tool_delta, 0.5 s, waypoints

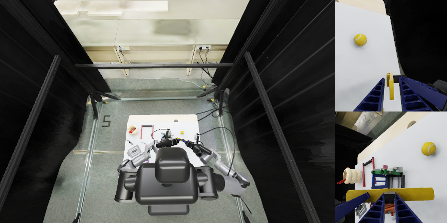R 160 1253 278, -54 58 61, 69 72 -6, 16. L 116 1239 286, 67 60 44, 71 -70 -14, 25. Camera 1440, 1 91 42, 100 -1 0

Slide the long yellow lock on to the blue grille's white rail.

R500500500500500500484 L500500514500500500501
